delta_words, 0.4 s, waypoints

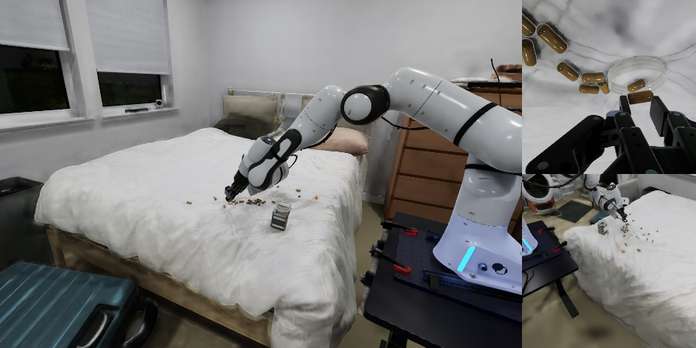R -119 503 1046, -45 84 30, -62 -5 -79, 26. Camera 564, 1 35 94, 100 -4 0

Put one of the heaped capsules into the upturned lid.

R right 1 down 7 away 1 tipaway 0 open 15
